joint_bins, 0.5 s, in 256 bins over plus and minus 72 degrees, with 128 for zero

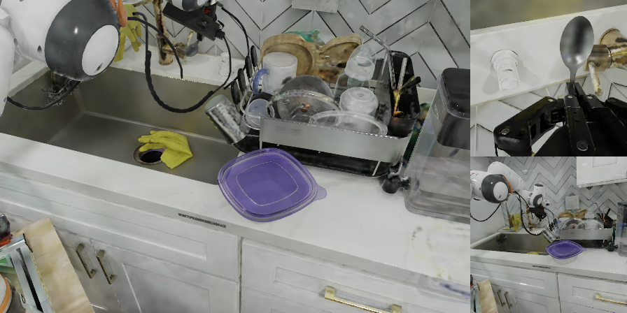R joints 3 37 30 -79 2 136 -5, 704 408 358, 19 45 -87, -49 81 32, 5. Camera 171 -470 813, 44 59 -67, 80 -60 0

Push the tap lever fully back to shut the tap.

133 127 127 126 126 130 134 0
